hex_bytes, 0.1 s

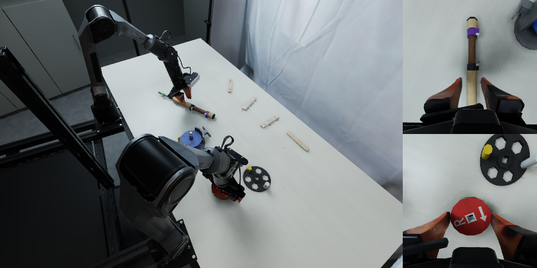R 84 656 277, 12 98 13, 73 0 -68, 82. L -66 642 698, 29 94 -16, -52 1 -86, 38. Camera 688, 1 79 61, 100 -1 0

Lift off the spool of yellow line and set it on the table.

80080080080080080097C8008008008008008009B8
